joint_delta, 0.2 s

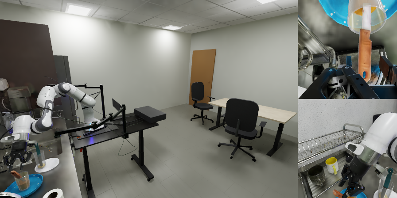R joints 16 46 34 -98 1 169 -42, 546 592 342, 17 60 -79, -97 26 -1, 50. Camera 267 1637 984, -54 -80 -26, -83 56 0

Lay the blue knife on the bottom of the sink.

R485475510478505489502510
